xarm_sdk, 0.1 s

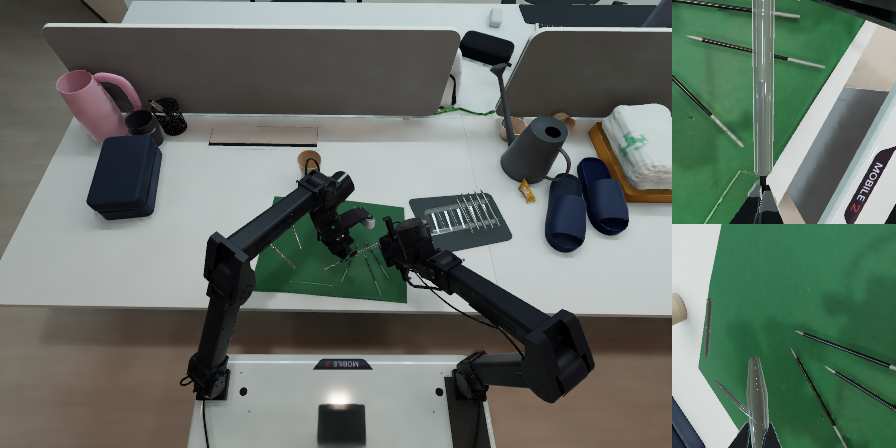R 324 -104 106, 58 38 -72, -65 -31 -69, 8. L 285 -10 113, -29 -33 -90, -79 -45 42, 2. Camera -102 11 958, 49 0 -87, 0 -100 0
right.set_servo_cartesian([323.8, -104.2, 106.4, -136.3, 3.9, -60.7])
right.set_gripper_position(80)
left.set_servo_cartesian([285.4, -9.9, 113.4, 155.1, -7.6, -56.6])
left.set_gripper_position(21)

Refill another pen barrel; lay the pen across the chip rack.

right.set_servo_cartesian([323.7, -104.2, 106.3, -136.4, 4.0, -60.8])
right.set_gripper_position(0)
left.set_servo_cartesian([286.7, -10.4, 114.5, 155.0, -7.0, -56.6])
left.set_gripper_position(126)
